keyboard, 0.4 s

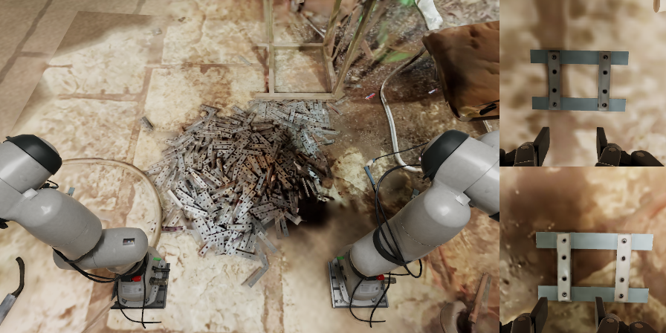R 737 1115 412, -1 100 1, -49 0 -87, 50. L -845 1071 410, 0 100 0, 10 0 99, 50. Camera 1214, -1 90 44, 100 1 0

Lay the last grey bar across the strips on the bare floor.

R> a25 r36 s8 l1 x1 L> x1
